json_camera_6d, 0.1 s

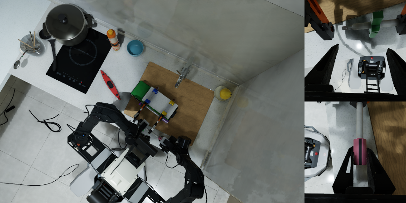R 58 237 1384, -60 -34 72, 59 -79 12, 18. L -86 174 1358, 15 -15 98, 72 69 -1, 72. Camera 1458, 1 -16 -99
{"right": {"position": [0.058, 0.237, 1.384], "rotation": [-0.531, -0.503, -0.682, 0.594, -0.795, 0.123], "gripper": 0.018}, "left": {"position": [-0.086, 0.174, 1.358], "rotation": [0.677, -0.704, -0.214, 0.720, 0.694, -0.007], "gripper": 0.072}}

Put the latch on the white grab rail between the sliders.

{"right": {"position": [0.058, 0.237, 1.384], "rotation": [-0.531, -0.503, -0.682, 0.594, -0.795, 0.123], "gripper": 0.000}, "left": {"position": [-0.106, 0.164, 1.353], "rotation": [0.783, -0.584, -0.213, 0.608, 0.792, 0.064], "gripper": 0.093}}
